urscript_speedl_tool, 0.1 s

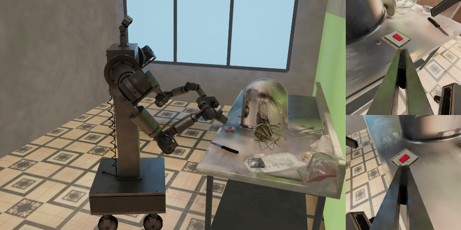R 340 779 2011, 53 59 61, 68 14 -72, 0. L 323 795 2203, 43 48 -76, -82 -13 -55, 0. Base. Camera 891, 0 34 94, 100 0 0

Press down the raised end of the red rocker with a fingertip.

speedl(in_tool([0.007, 0.029, 0.169, 0.02, 0.00, 0.01]), a=5) # right
rq_move(254) # right
speedl(in_tool([0.006, -0.015, 0.212, 0.02, 0.00, 0.01]), a=5) # left
rq_move(254) # left
set_base([0.000, 0.000, 0.00])
